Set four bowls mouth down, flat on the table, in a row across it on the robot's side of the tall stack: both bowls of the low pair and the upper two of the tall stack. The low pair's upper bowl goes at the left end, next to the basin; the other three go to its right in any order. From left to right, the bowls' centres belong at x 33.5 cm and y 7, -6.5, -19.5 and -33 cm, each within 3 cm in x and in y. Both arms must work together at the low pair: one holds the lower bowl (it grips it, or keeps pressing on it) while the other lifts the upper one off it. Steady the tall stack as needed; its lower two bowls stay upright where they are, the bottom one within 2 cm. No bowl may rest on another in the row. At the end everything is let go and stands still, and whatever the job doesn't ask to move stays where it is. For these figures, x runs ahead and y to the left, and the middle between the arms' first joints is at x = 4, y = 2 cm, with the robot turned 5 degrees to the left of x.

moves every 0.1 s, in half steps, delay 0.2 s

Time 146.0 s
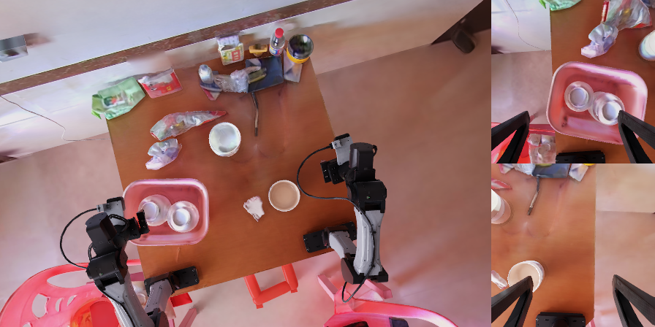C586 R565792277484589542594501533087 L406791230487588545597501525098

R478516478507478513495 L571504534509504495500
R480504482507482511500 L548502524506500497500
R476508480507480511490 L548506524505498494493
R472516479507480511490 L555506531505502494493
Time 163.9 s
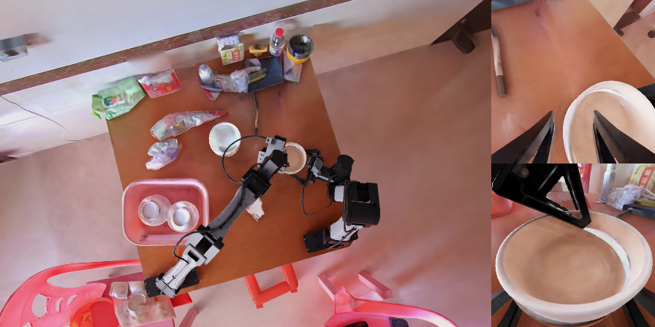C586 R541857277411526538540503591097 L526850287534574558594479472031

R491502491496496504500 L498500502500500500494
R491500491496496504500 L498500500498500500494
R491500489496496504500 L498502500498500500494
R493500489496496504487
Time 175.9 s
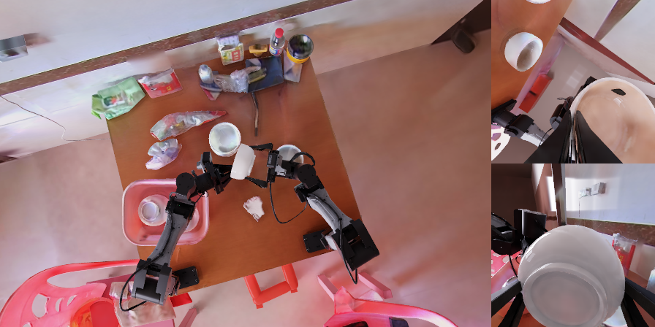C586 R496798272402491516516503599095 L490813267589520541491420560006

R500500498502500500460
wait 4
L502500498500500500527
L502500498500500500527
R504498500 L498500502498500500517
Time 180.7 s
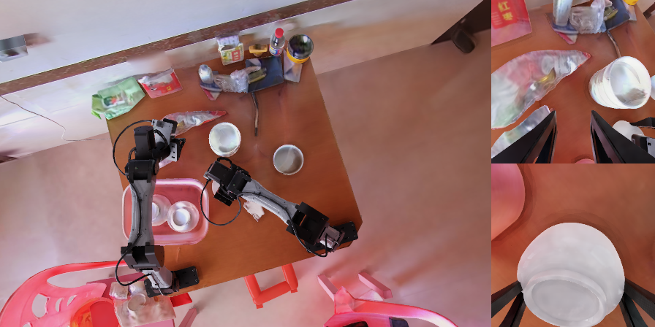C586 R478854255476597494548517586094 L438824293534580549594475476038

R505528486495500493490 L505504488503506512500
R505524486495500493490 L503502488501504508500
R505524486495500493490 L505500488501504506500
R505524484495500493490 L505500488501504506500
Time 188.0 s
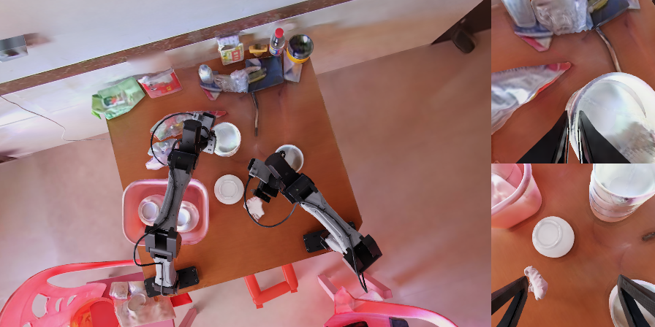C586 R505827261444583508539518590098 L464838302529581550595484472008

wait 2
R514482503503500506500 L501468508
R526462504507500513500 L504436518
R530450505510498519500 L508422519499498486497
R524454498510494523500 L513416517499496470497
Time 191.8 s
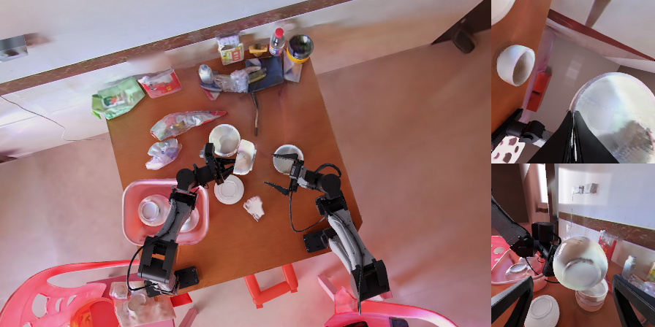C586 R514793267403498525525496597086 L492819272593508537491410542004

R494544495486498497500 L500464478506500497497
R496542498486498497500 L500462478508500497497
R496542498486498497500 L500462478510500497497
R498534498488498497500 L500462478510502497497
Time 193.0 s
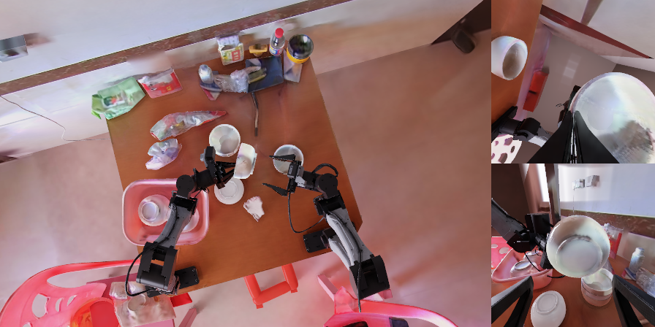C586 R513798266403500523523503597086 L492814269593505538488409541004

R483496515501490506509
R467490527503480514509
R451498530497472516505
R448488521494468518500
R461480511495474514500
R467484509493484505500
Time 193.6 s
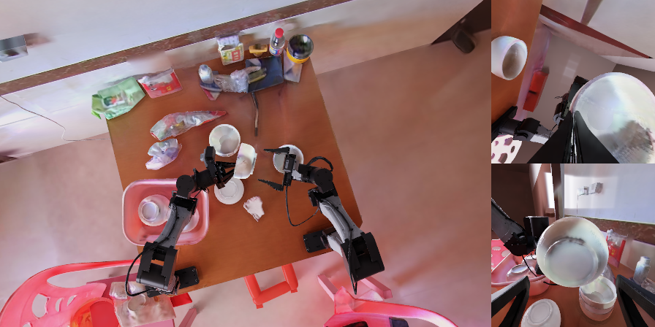C586 R508799270402491516516500599094 L492814269593505538488409541004

R469484507496490502500
R467480509504494502500
R473484514
R478486516
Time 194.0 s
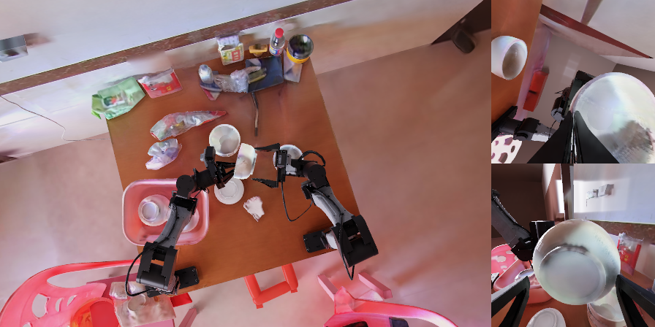C586 R503799271401488507507504600094 L492814269593505537488409541004

R480484516
R481484514
R479484514
R477486512506500503500
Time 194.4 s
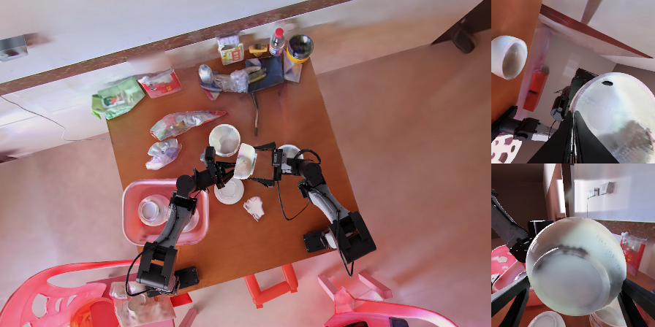C586 R500800272401488507506505600094 L492814269593505537488409541004

R481484510506500503500
R485484507506498501500
R490480505508498501500
R490480505508498503500
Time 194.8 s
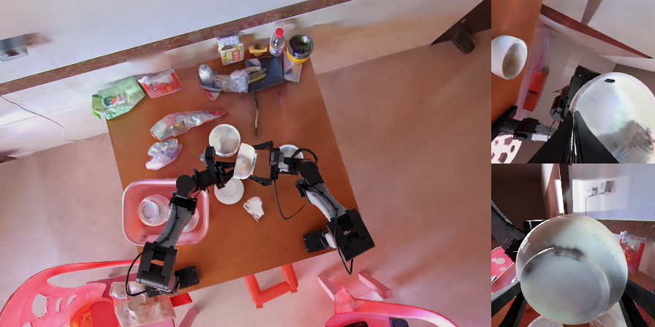C586 R498801273401488508507506600094 L492814269593505537488410541004

R491480505508498503500
R491480505508498503500
R492482503508498503500
R494484501506500503500 L502502498
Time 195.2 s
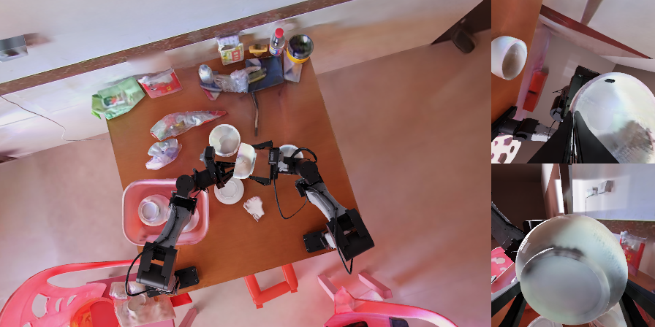C586 R498801273401489508507506600095 L492814269592505538488409541004

R496484502 L504502496
R498486502 L504502496
R498486500 L505504494
R498488500 L507504495
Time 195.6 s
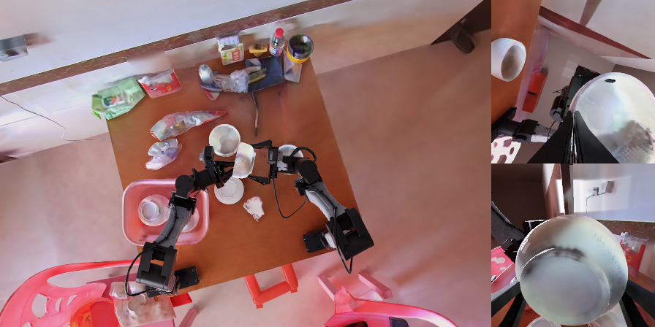C586 R497800273401488507506505600095 L491814269592504539487409540004

R500488500 L507504495
R500490500 L507504495
R500490500 L507504495
R500490500 L506504497
R500492500 L506504497
R500492500 L504504496
R500492500 L504504496
R500492500 L506504497
R500492500 L504504496
R500492500 L504506496
R500494500 L507506495
R500494500 L507506495
R500494500 L507506495
R500494500 L504506496
R500494500 L506506497
R500494500 L507506495
R502494500 L504506496
R500494500502500500460 L507506495
R500494500502500500460 L507506495
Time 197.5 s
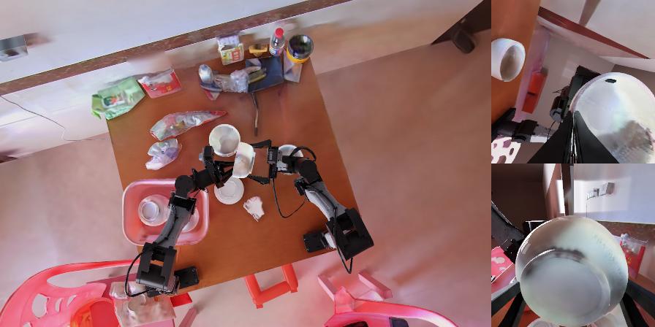C586 R497799273401488507506505600095 L491813270592504539487409540004

R500494500502500500460 L507506495
R500494500 L507506495
R502494500 L507506495
R502494500 L507506495
R502494500 L507506495
R502496500 L507506495
R502496500 L507506495
R502496500 L507508495
R502496500 L507506495
R502496500 L507506495
R502496500 L507506495
R500496500 L507508495
R502496500 L507508495
R502496500 L507508495
R502496500 L507506495
R500496500 L507506495
R502496500 L507506495498502502529
R502496500 L507506495498502502529
L504504498500502500518
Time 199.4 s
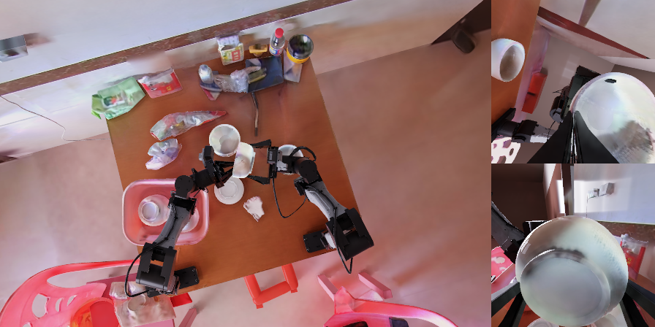C586 R497799273401488507506504600095 L491813269592504539487409540009

R508506503 L491500505
R508506503 L491500505
R508506503 L491502507
R528508498495500486490 L467504513500496500507
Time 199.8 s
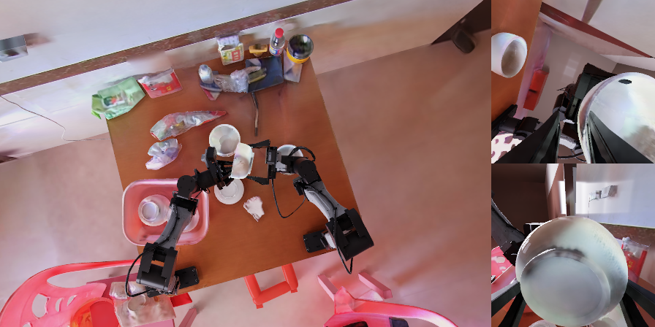C586 R496798273401487505505502600095 L493814268593505536489410541031

R547508490495498471490 L442504521500496500507
R552498483503492464490 L421496531505498512500
R543486474515484465490 L406488542510496525500
R522480476524482480490 L431470532520498522500
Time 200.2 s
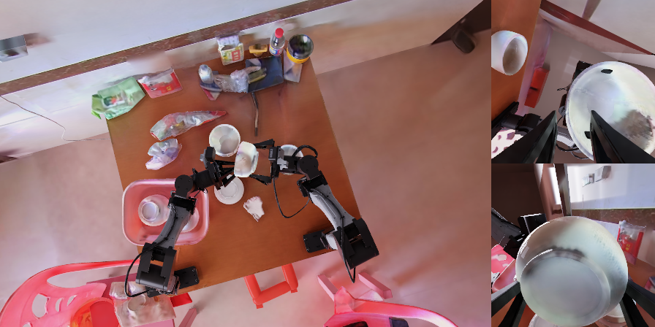C586 R500801274400501510510514599095 L490815268594506534490410543038

R520490478526480480490 L447442531542504526500
R522506476515478471490 L453446534543506534500
R524510476513478465490 L452456542548506542500
R522500484523476470490 L447460552558506545500
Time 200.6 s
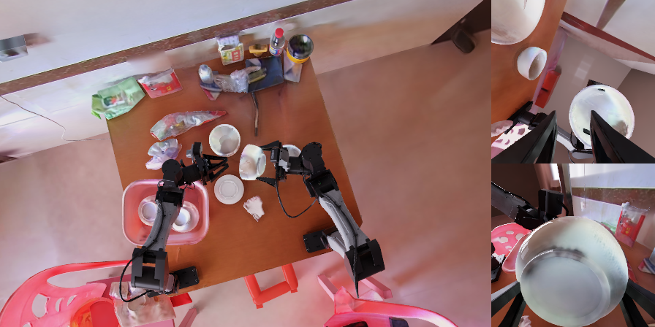C586 R505802271403522506509515598095 L480817272593521531504413549038

R517508491523478468490 L453472556560506548500
R514528495515480465490 L452494564556504551500
R512546499507482463490 L454522568545502554500
R508552499501482462490 L454534570541502556500
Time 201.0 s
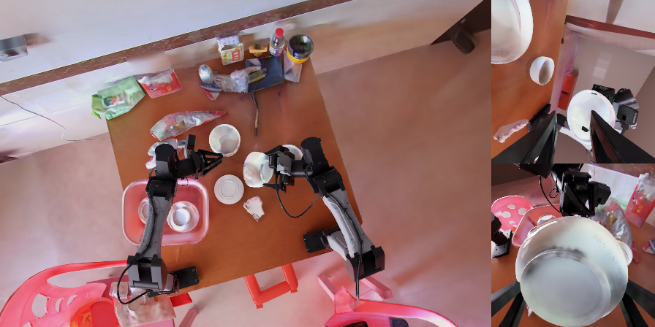C586 R510802266410544499504511599095 L475811275590534528524409533038

R503554494499482462490 L454536570541500558500
R499556492495484461490 L456538570539500558500
R497560490494486459490 L458540565535500559500
R495564491490488459490 L458544563531500559500
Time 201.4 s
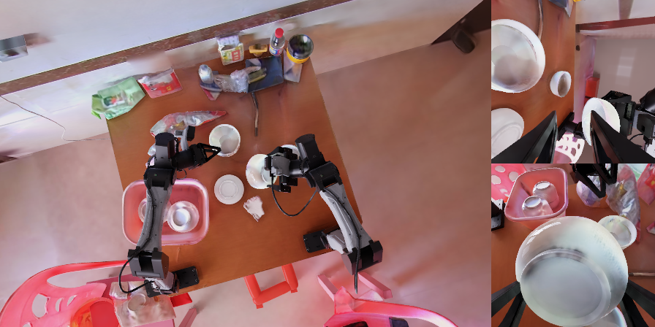C586 R513809265424565495501508600095 L472814282581550531547413517038

R495566491488490459490 L465548557529502559500
R495570493486492457490 L469550555529502559500
R493572493486492457490 L469552551527502561500
R489572493486494455490 L468554547525500560500
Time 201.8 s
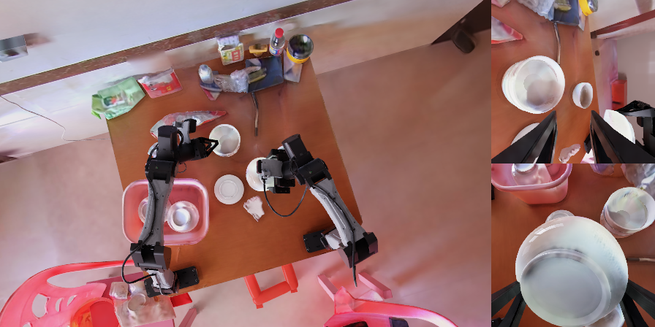C586 R513816263443582491497509600095 L469818289568564536568426503038

R489586493486496459490 L468552543523498558500
R490598495485498463490 L466550541523498556500
R495588493484500473490 L467540537518496546500
R493594493484502474490 L467536535518496544500
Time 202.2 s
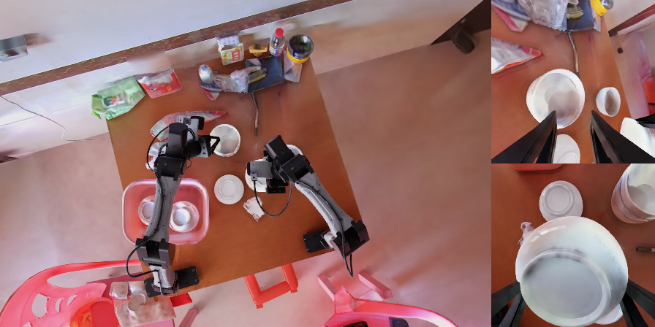C586 R512826263464593488494510599095 L468824293553574542584446491038

R491602487482502474490 L467538535516496544500
R492610481480500472490 L469538531516496542500
R500614478478502476490 L471552530515496539500
R504606474480502482490 L469560527511494535500
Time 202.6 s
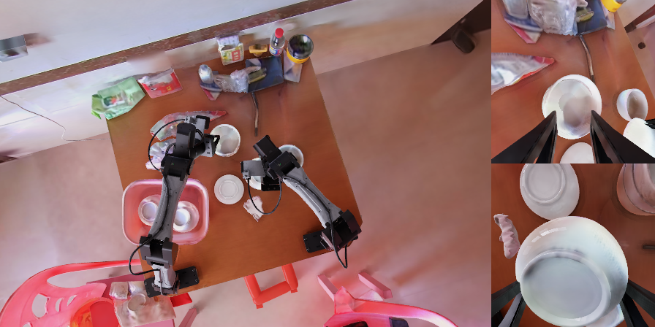C586 R510836265476597489494509599095 L467828296540578547591463484038

R509598471479504486490 L466574517503492532500
R509590467479504490490 L467578511499492530500
R509572465479504492490 L467566507498492524500
R511564465477502492490 L469560505496492518500
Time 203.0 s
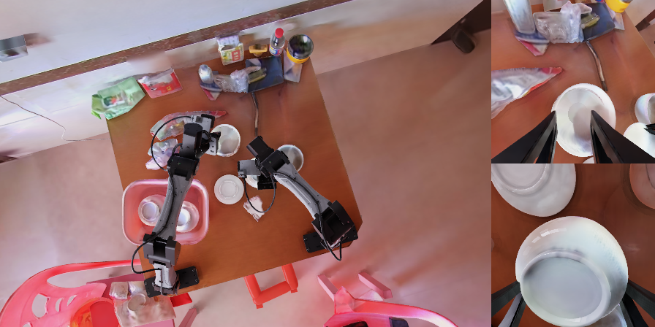C586 R509846266483598490494509599095 L467831300532578554595475480038

R509560465479502492490 L471556505495492514500
R507562466478502494490 L474558504495492512500
R509562465478502494490 L474560504493490511500
R509560463478502494490 L474560502493490509500
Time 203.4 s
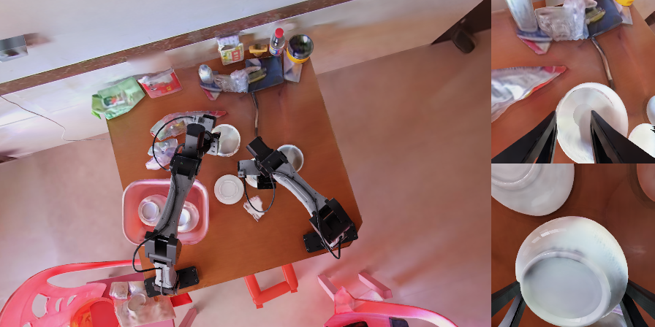C586 R510850267483598490495509599095 L467834300529579555596480479038

R510560461476502494490 L474558502493490509500
R509560463477502492490 L474558500493492509500
R509556463476502494490 L474552500493492509500
R509552463478502494490 L474546500493492509500
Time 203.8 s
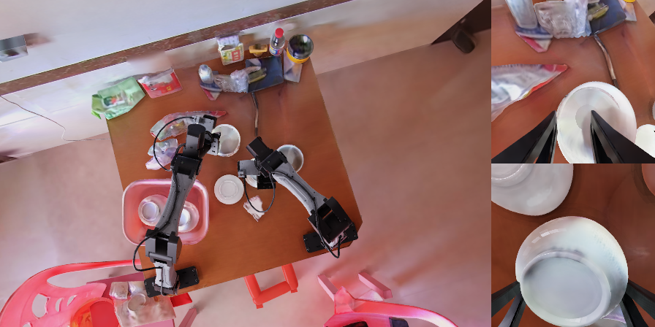C586 R509852267483598490495510599095 L467838301528579555596480479038

R509548463478502494490 L474542502495490510500
R509546463478502494490 L474540502495490510500
R509546463478502494490 L474540500493490509500
R509546463478502494490 L476538500493492509500
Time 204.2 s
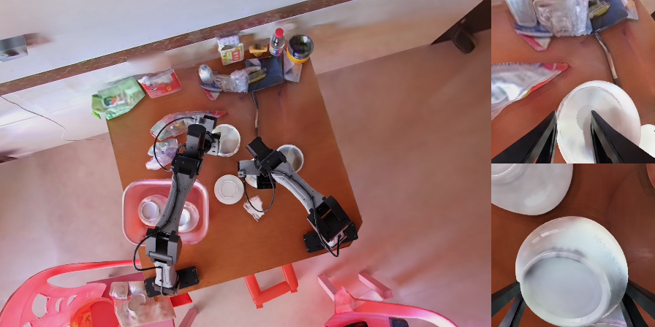C586 R509853267484598489495510599095 L467839301528579555596480479038

R507536466482502496490 L478534500495492508500
R500518478488502501490 L482522500495494506500
R495504490494502503490 L488508503
R497502492 L494498503
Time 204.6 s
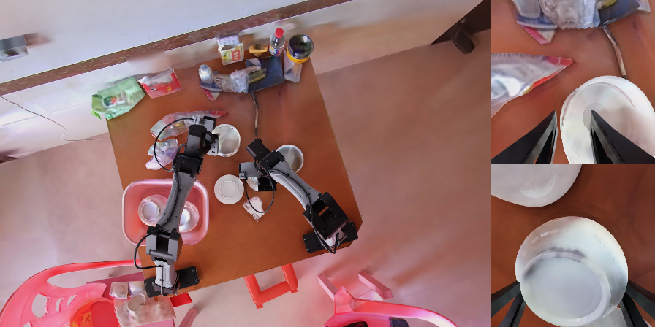C586 R511858263487598483496517598095 L465843300524581553597483481038

R501504494 L498494502
R500504496 L500494502
R500504496 L500494502
R500504496 L502494502
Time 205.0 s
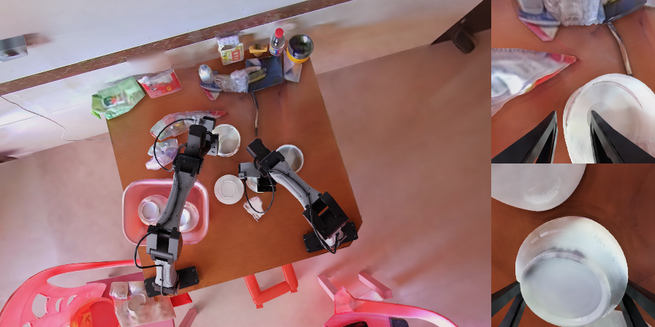C586 R511858263486597481496518598095 L465845300523582553597484482038

R502504496 L502494502
R502504496 L502492504
R502504496 L502492504
R502502496 L502492504
R502502496 L502492504
R502504496 L500492504
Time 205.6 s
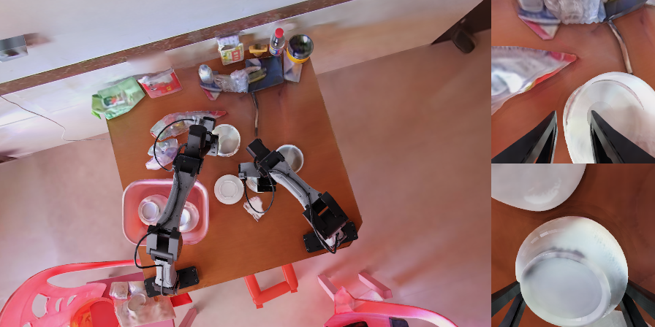C586 R511858263486597481497518598095 L465845300523582553597484482038

R502504496 L500494504
R502502496 L500496504
R502502496
R502504496
R500504496
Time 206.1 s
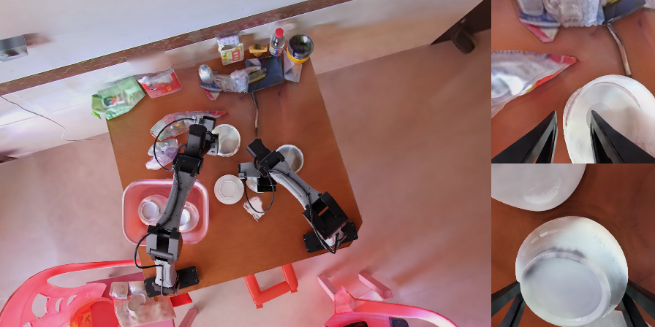C586 R511858263486597481497518598095 L465844300523581553597484482038

R502502496
R500498500498498500514 L500500500500500500481
R498494502 L500500500500500500481
R493486505 L500500500500500500472
R491478513 L500500500500500500480
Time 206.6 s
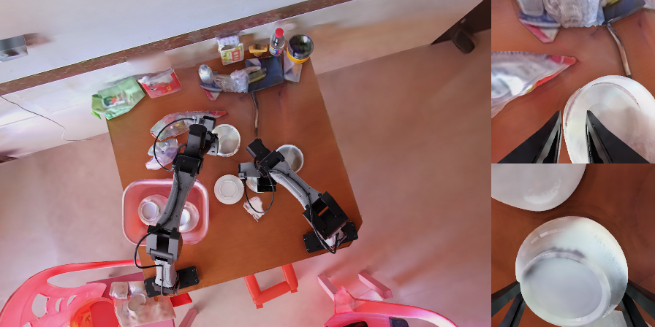C586 R510858262485597481496519598096 L465844300523581553597484482024

R486440521 L503470508
R479406532508500501500 L505438516
R479386536515502515500 L509422517499498486500
R483384535520506528500 L513414515501496470496
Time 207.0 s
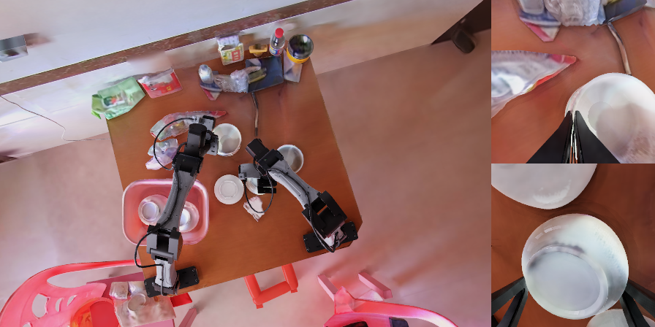C586 R511856260488596475497524597097 L464843300522583551597485483004

R496386526521510538500 L514430503494494457496
R500382526524512546500 L519446494486494451496
R510392519520514548500 L527454488483496444496
R513406511516512546500 L533454485483498442496
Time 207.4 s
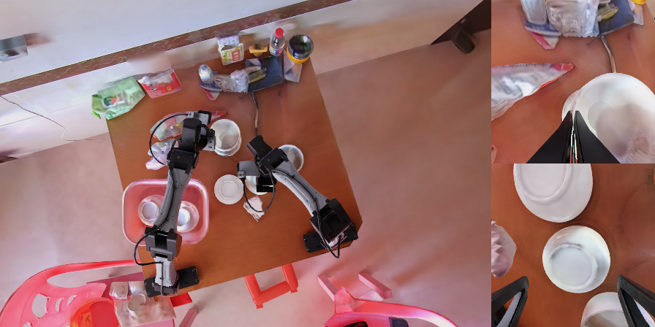C586 R508843262476595479497521598097 L464834302528582549596475488004

R515412507516510546500 L538454479483498440496
R513410507518510546500 L540452475481498440496
R516410505518510546500 L543452470481498438497
R516410505516510546500 L541454464479498438497
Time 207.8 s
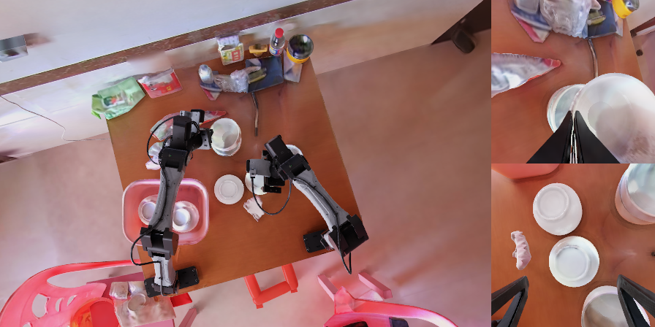C586 R510832263453587487501515599097 L465831301545578544588452496004

R518414504516512546500 L540454451477498438496
R516416503516512546500 L541438447479498438496
R516418501514512545500 L543418442483498438496
R516420501512512545500 L544406440486500436497
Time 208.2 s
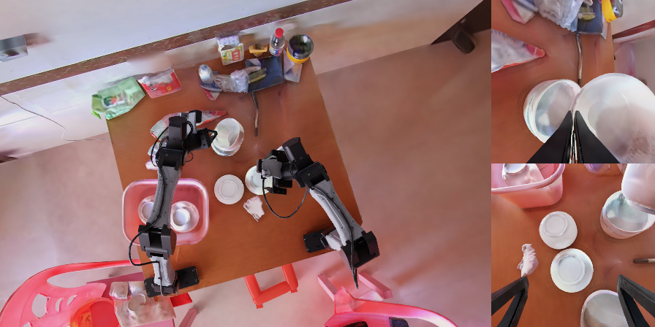C586 R512822264433574496504509600097 L469833299561569539573432508004

R516424499512514545496 L544406434484500436497
R516426497510514545500 L542416429479500438497
R514430495508514545495 L543426424475502440497
R512434497506514545500 L545430420473502439497
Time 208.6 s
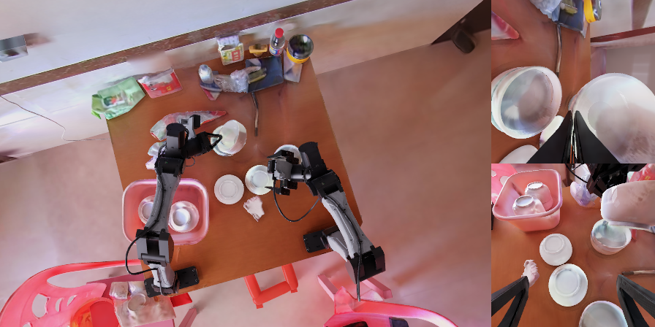C586 R514814265417555505508504600095 L474828294575553539552416515004

R510440495504514543500 L548432416471504439497
R510446495500514542500 L548436412467504441497
R508452497498516542494 L555442404465506443497
R508460499492516539494 L555448404465508447497
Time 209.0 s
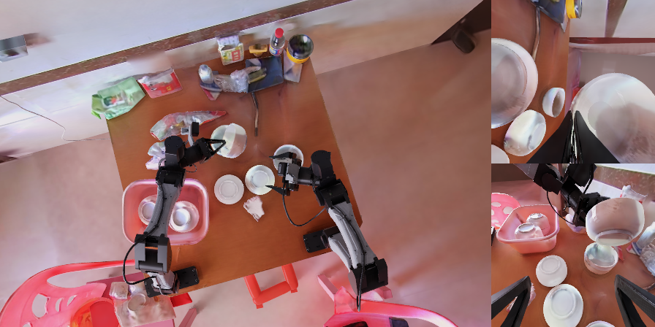C586 R514806265406532513513497599092 L479824289585532542525406522004

R508470501488514527500 L541458421467508461497
R505478507484512519500 L532464433470508471497
R503474512493514515500 L527462442482506478497
R501474512497514514500 L527456444490504481497
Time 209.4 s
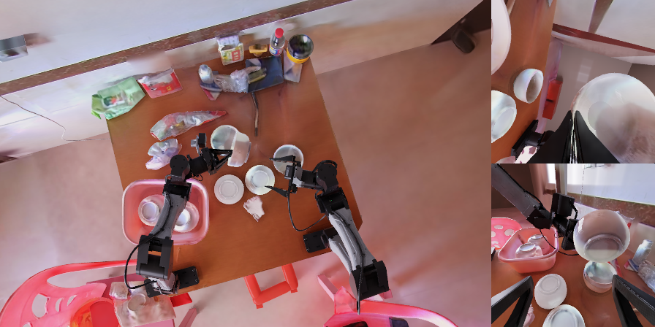C586 R514802264402513516516499599086 L485821280591516539502406533004

R501480514497514512500 L525456448495504486497
R500482518497514510500 L520460456497502488497
R502482520497514508500 L515462461501502490497
R502486522497516508500 L515462463501502490497
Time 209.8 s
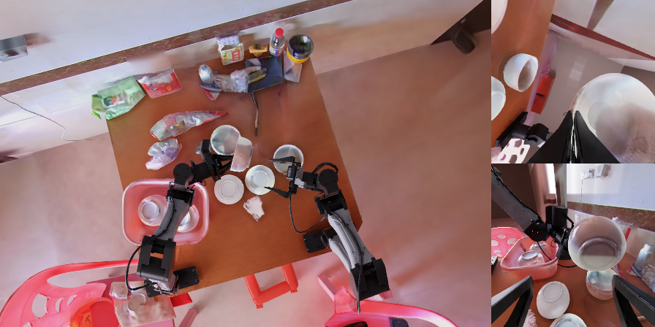C586 R514800263402505516516501599086 L489819275592511537495409541004

R500484522501516508500 L515462461503502492497
R500484524501516508500 L515460461503500492497
R502486524499516506500 L513462467505500492497
R506486525500516504500 L508462473507502495497
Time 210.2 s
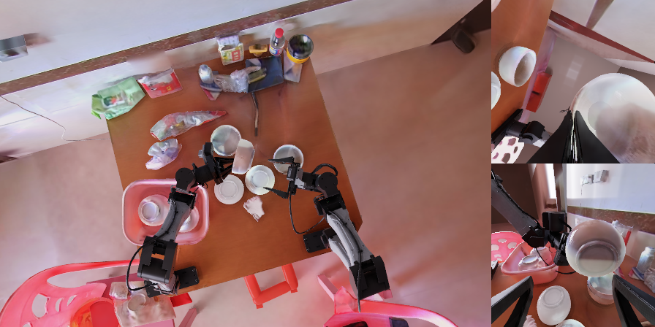C586 R513800263401502517517502599086 L491819272592509537491410544004

R506484523500514502500 L506466476506502497497
R506482523502514502500 L504468476508502497497
R506482523504514502500 L504466476508502497497
R506482521504512502500 L504468476508502499497
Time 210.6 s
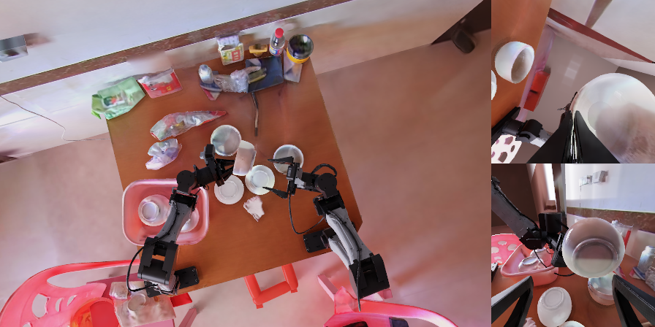C586 R513800263402501518518504598086 L491818271593508537490411544004

R505482516504508502500 L506470480508502499497
R503482510506506501500 L503480488506502499497
R501482506506504501500 L501494494
R502482504506502501500 L500504498
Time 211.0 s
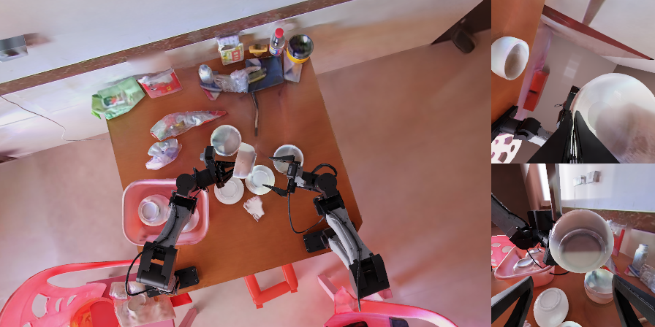C586 R513800265402501522522505597086 L492814269593506537489410541004

R502482502506500503500
R500488498
R498494496
R500494496
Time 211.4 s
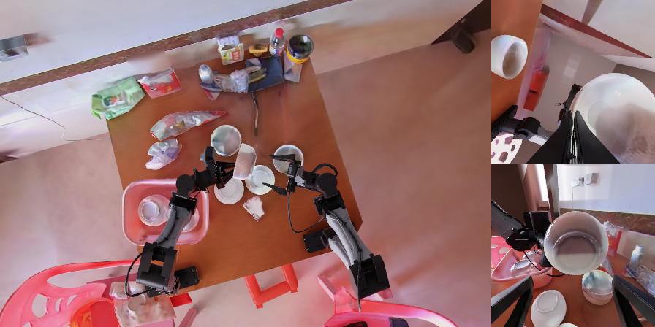C586 R513799266403501524524504597086 L492814269593505537489410541004

R500496498
R500496498
hold
hold
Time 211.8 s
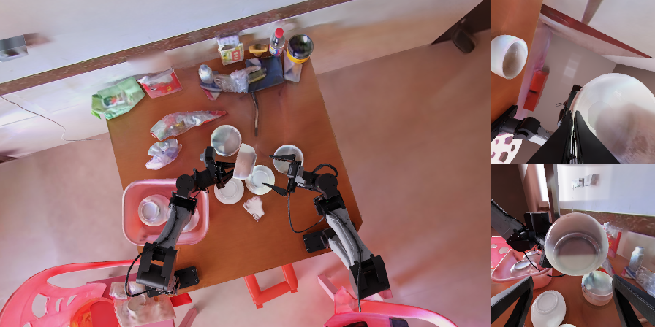C586 R513798266403500524524503597086 L492814269593505537489410541004

hold
R475492514501486508509
R456486526503476516509
R457506526491478511505
R455530514478480504500
R455524506484484503500
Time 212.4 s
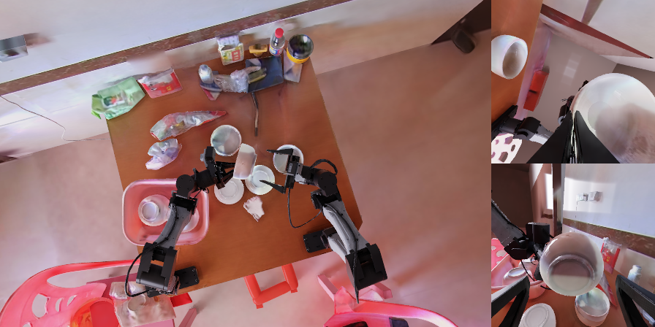C586 R510793269402491518519495598094 L492814269593505537489410541004

R455520510488488503500
R461524511488490501500
R471522509488494501500
R475522508488496499500
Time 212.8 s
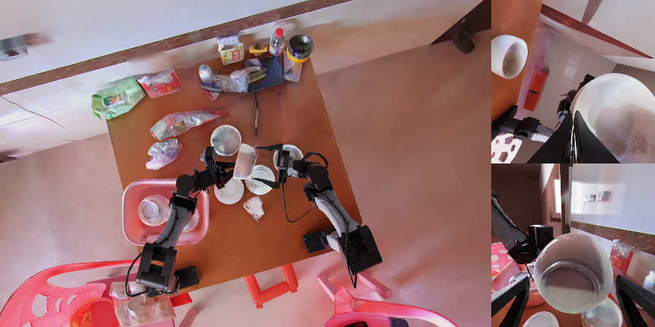C586 R504794271401488510511498599094 L492814269593505537489410541004

R477522508488498499500
R477522510490500497500
R477524512490502497500
R477524512492502497500
